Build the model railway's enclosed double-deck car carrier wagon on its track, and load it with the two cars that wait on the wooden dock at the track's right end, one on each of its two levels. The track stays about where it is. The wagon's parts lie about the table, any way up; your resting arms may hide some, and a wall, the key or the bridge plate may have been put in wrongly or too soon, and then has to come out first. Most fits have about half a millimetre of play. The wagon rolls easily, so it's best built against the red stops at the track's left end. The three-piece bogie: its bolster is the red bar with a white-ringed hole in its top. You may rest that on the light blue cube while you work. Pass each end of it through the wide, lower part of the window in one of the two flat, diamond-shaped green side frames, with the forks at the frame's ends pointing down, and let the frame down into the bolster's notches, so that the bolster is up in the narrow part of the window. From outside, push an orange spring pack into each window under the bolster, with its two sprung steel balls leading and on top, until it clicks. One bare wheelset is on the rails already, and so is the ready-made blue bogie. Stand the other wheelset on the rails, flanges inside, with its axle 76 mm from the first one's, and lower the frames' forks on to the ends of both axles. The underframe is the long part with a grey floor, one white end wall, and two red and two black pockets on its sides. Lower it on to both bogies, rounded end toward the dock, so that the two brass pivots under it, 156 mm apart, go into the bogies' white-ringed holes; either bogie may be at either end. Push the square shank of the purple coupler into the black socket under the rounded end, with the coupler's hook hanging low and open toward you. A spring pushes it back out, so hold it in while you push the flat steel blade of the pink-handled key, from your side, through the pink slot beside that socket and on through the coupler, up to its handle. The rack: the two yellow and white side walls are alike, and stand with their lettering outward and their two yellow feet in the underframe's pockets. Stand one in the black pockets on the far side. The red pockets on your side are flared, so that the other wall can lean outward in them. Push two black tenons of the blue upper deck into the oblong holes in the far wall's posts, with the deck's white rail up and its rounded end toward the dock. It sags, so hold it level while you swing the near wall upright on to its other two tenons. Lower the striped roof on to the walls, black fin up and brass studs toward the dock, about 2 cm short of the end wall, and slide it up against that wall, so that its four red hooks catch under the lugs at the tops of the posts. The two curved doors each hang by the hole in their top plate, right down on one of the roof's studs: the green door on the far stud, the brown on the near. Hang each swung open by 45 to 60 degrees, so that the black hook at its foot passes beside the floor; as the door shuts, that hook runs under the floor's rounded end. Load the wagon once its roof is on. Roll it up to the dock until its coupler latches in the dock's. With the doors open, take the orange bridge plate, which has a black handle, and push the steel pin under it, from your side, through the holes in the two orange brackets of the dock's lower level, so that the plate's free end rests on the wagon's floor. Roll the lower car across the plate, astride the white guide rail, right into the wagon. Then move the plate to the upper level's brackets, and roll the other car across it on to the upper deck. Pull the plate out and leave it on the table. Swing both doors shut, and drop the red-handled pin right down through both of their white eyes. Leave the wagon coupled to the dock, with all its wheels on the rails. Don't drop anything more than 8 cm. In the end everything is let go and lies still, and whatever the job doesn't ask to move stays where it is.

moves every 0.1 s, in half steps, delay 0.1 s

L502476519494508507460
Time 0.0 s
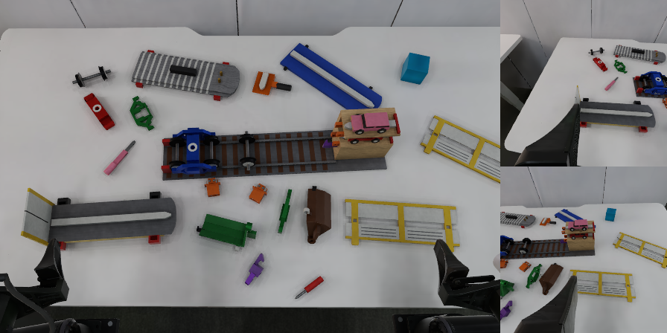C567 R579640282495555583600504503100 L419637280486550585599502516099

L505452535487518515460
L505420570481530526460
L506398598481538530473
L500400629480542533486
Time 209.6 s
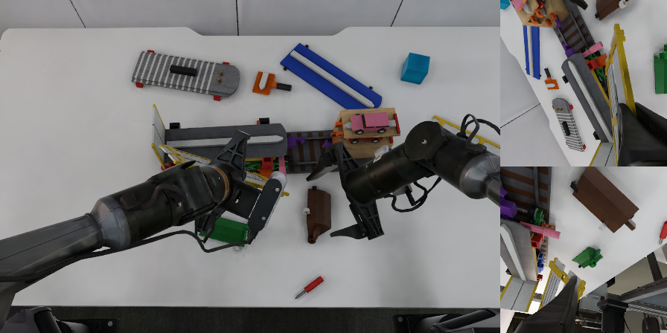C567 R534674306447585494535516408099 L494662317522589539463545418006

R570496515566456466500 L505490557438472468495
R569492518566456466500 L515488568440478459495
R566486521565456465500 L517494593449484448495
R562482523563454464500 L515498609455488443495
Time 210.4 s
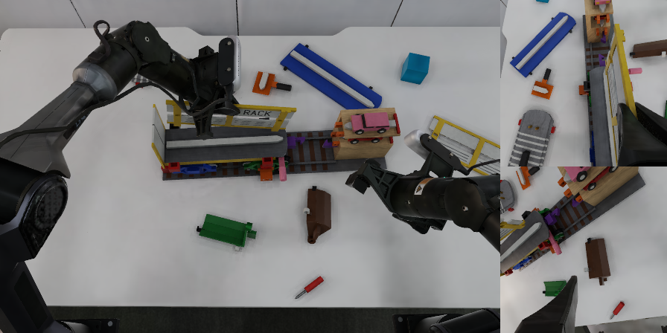C567 R555668309473590535582540460099 L493661351561579505502504400006

R543458523562454457500 L479536542493498479495
R536454521561454455500 L484534518496502486495
R530454518558456457500 L487530501497504493495
R525452517556458458500 L491528495498504495495
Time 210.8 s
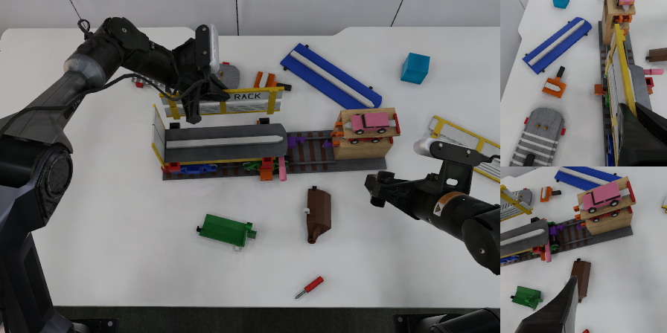C567 R563661311482580557596527493099 L489666360569572505506502400006

R517458514547464464500 L495524489494502496495
R510464513541470469500 L500520489495502498495
R504476509526480480500 L500516491
R500486509515488489500 L501516493
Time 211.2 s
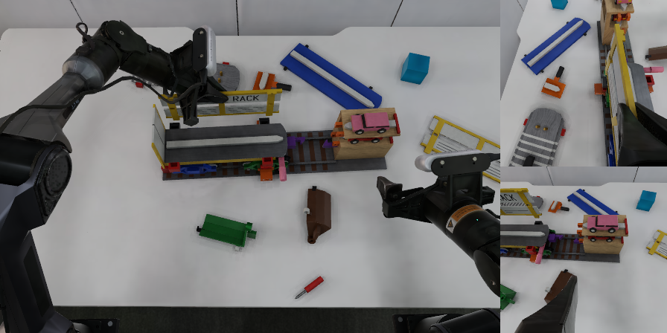C567 R566656312484570570599509514099 L488667359570571505505502400006

R497492508509494496500 L501516493
R496494506508496499500 L501514493
R494494507507498501500 L501512493
R494494507506498499500 L500508496
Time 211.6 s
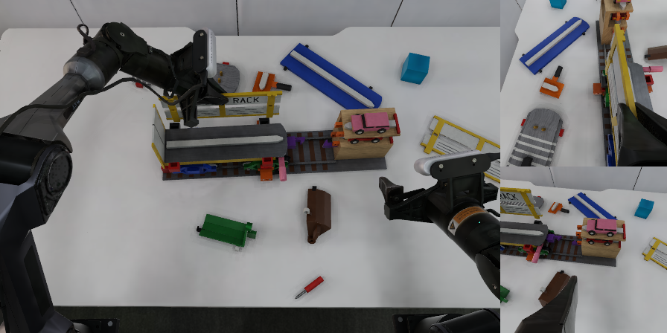C567 R567655313484567572598503518099 L488668359570571504504501400006

R495494504 L499504498
R496496502
R496500502
hold
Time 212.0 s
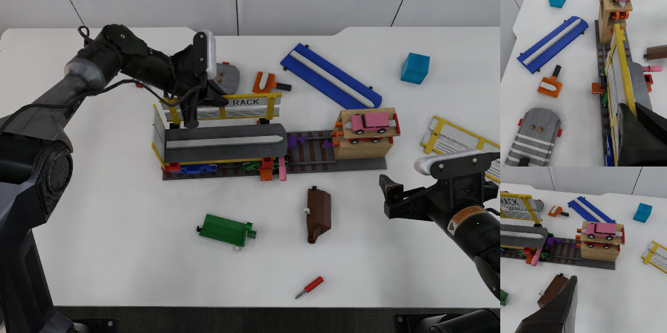C567 R567654313485566574598502519099 L488669358570571503504500400006

hold
hold
hold
L497504499
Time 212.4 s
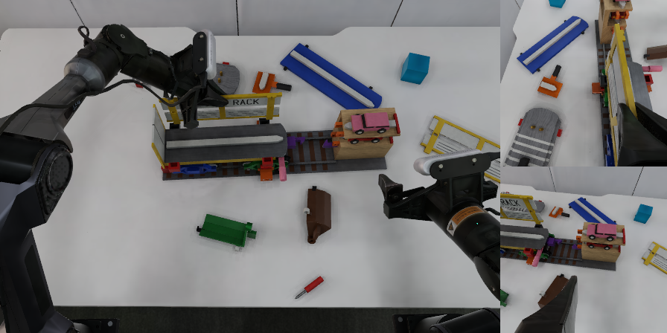C567 R567654314484565574598502519099 L488669358570571503504500400006

L493510499
L491510500
L489512500499500498495
L489512500
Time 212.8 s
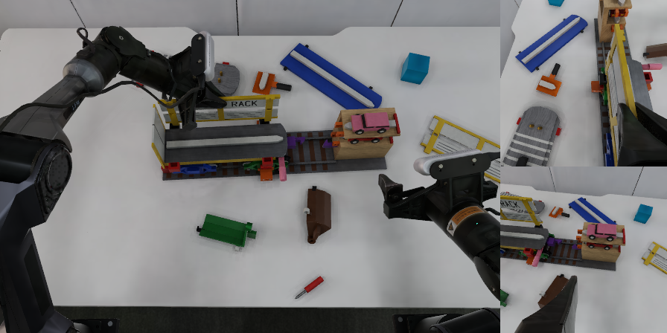C567 R567654314484565574598502519099 L487670358570571503504500400006

L489512500
L494508501
L498504501
hold
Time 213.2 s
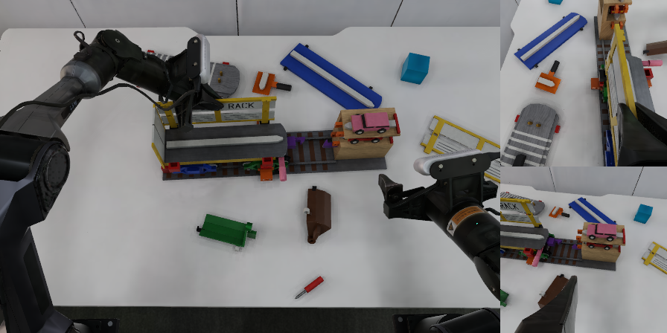C567 R567654314484565574598502519099 L485672358571570502504499400006

hold
L501506502
L501512502
L501510502
L501506502
hold
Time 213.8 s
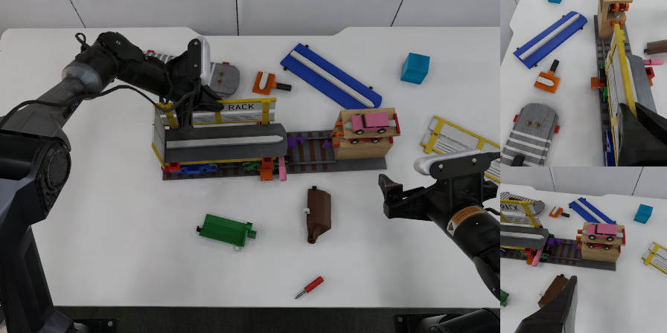C567 R567654314484565574598502519099 L486673358571570502504499400006

hold
hold
hold
L500506500
L500512500
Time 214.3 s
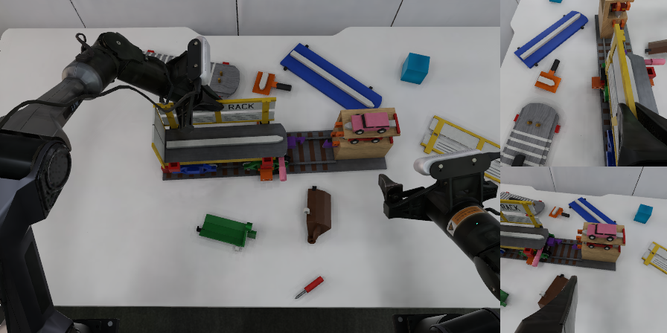C567 R567654314484565574598502519099 L485673358571570503504500400006

L500510500
L500512500
L500512500
L500510500
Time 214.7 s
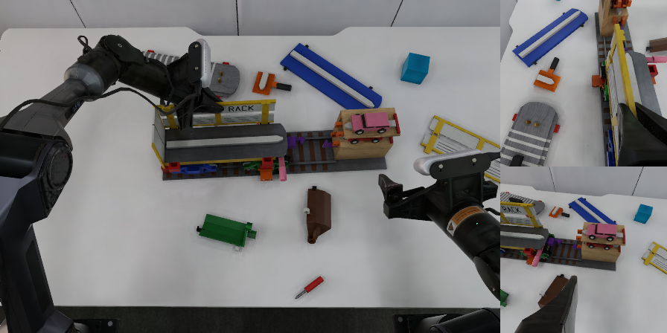C567 R567654314484565574598502519099 L485675358571570503504500400006

L500506500
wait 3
L500496500
L500490500
L500492500
L500492500
L500492500
L500492500
L500492500
L500492500
L500486500
L502482499
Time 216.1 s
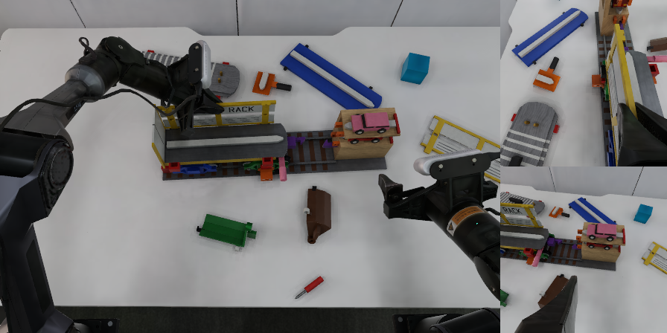C567 R567654314484565574598502519099 L486676358571570503504500400006

L502480499
L502476499
L501470497
L501470497
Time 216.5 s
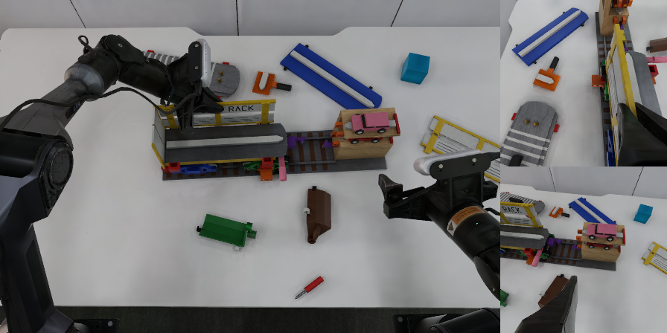C567 R567654314484565574598502519099 L485675358571571503505499400006

L500476500
L500482500
L500486500
L502486499
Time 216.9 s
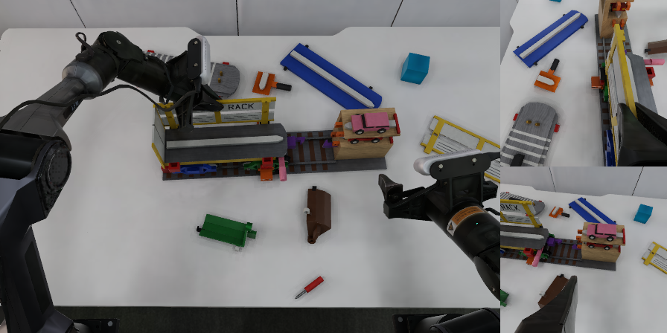C567 R567654314484565574598502519099 L485673358571571502505499400006

L502486499
L500490500
L501492502
L501496502
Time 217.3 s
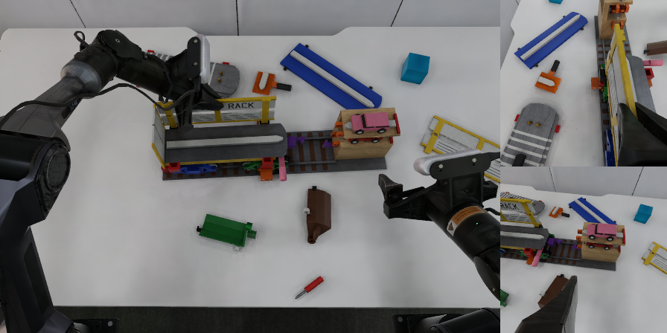C567 R567654314484565574598502519099 L485672358571570503504499400006

hold
hold
L502496490
L506490480
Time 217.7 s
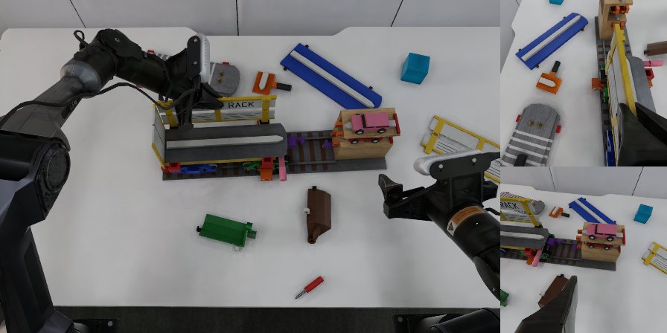C567 R567654314484565574598502519099 L485671358571570503504500400006

L507490462
L509494450
L512500442
L513502440
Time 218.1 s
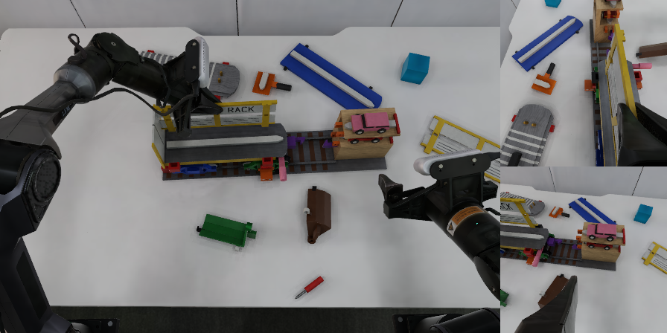C567 R567654314484565574598502519099 L486668352571571503504499400006

L510504458
L507508462
L505512463
L504514465
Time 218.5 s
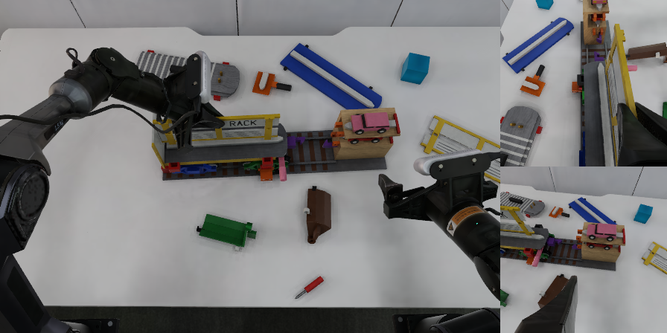C567 R567654314484565574598502519099 L486667345571570503504499400006

L504516470
L502516475
L501516478
L503514481
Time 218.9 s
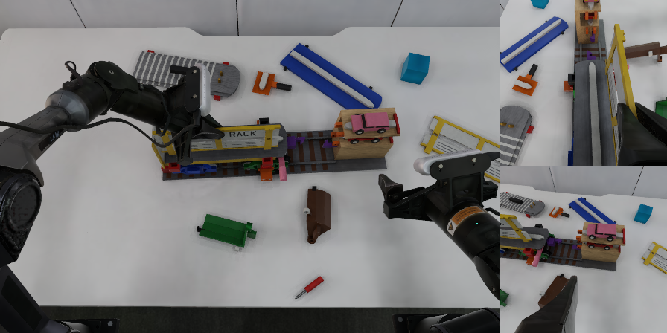C567 R567654314484565574598502519099 L486668340571570503504500400006

L502516484
L502518486
L501518488
L500518491
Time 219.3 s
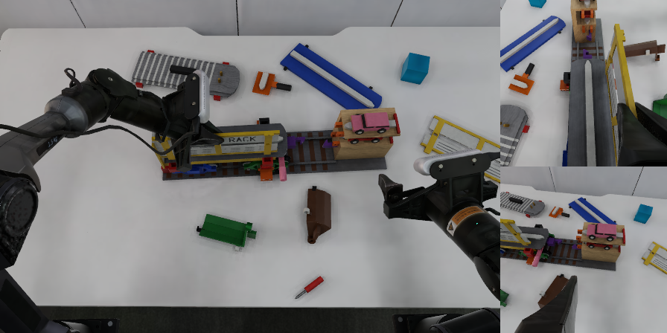C567 R567654314484565574598502519099 L486670338571570503504500400006

L499516494
L499514494
L500514496
L500512496
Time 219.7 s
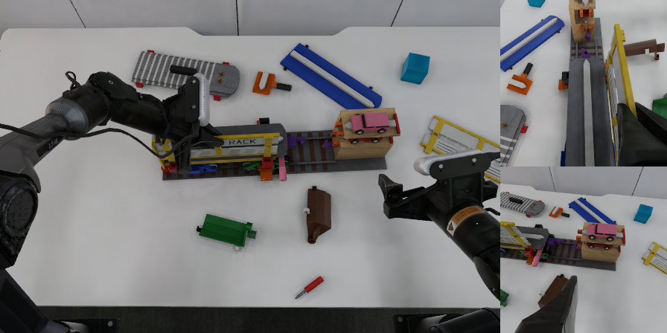C567 R567654314484565574598502519099 L486670337571570503504500400006

L501512497
L500512496
L500512496
L501510497
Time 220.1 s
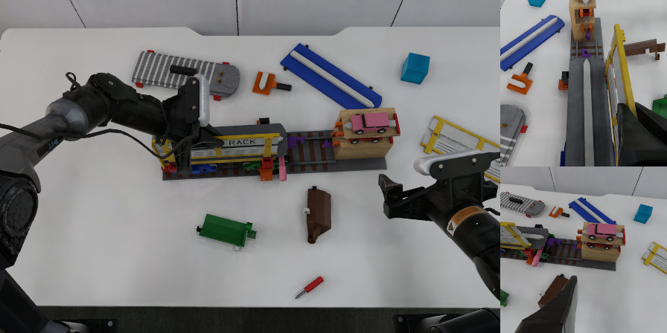C567 R567654314484565574598502519099 L486671337571570503504500400006

L501506497
hold
hold
hold
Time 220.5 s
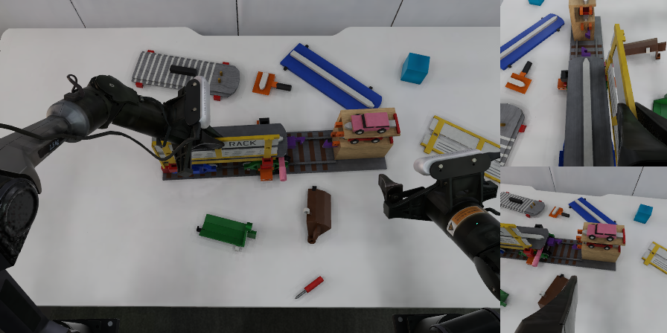C567 R567654314484565574598502519099 L486671337571570503505500400006

hold
L502502499
L504502498
L503502497
L504502498
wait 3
L500506500497500499495
L498510501
L498510501
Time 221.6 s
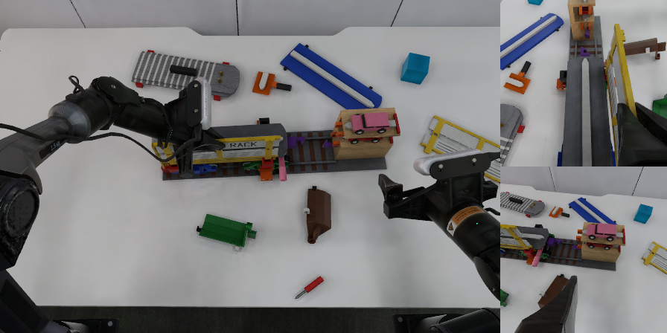C567 R567654314484565574598502519099 L487672336571570503505500400006

L496508502
L496506502
L496504502
L496504502
L496504502
L498510501
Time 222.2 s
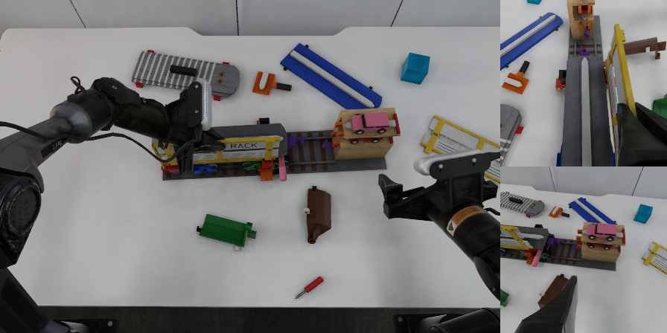C567 R567654314484565574598502519099 L487673336571570503504499400006

L500514500
L500512500
L498514501
L498516501
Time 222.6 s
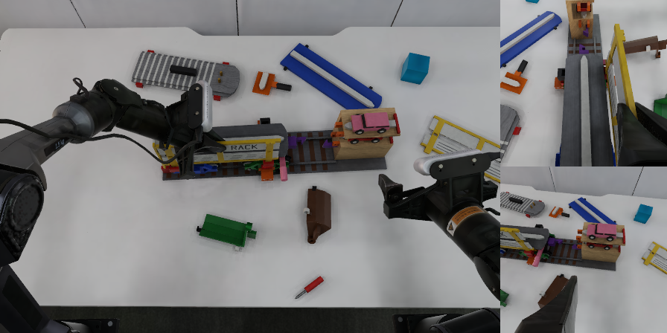C567 R567654314484565574598502519099 L487674336571570502504499400006

L498514501
L499510498
L499506498
L499504498
